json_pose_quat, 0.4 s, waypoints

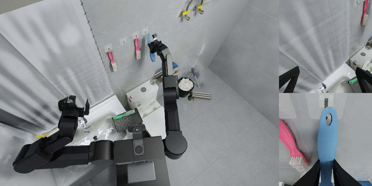R 768 -161 564, 84 42 -35, 46 -89 2, 22. L 265 308 680, 93 0 -36, -11 -96 -28, 99. Camera -119 -8 1383, 49 -3 -87, -10 -100 -2
{"right": {"position": [0.768, -0.161, 0.564], "rotation": [0.127, -0.796, -0.198, -0.558], "gripper": 0.022}, "left": {"position": [0.265, 0.308, 0.680], "rotation": [0.084, -0.814, 0.124, -0.561], "gripper": 0.099}}

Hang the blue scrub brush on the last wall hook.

{"right": {"position": [0.771, -0.158, 0.564], "rotation": [0.127, -0.794, -0.204, -0.558], "gripper": 0.011}}
